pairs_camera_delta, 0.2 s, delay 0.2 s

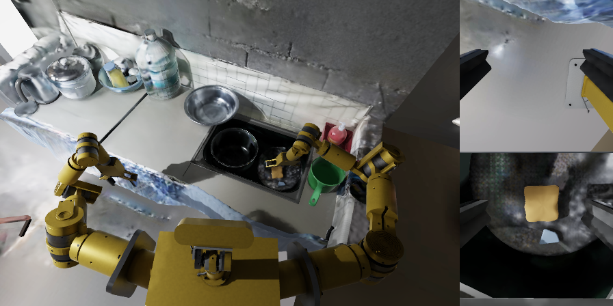R 250 70 1342, -5 24 97, 100 -3 5, 91. L -489 149 1232, 1 52 85, 100 4 -4, 91. Camera 1330, 1 -54 -84

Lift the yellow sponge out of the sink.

R: position x=+6 y=+21 z=+33 rotation rx=-0.5 ry=-0.3 rz=-2.3 | L: position x=+0 y=+0 z=+0
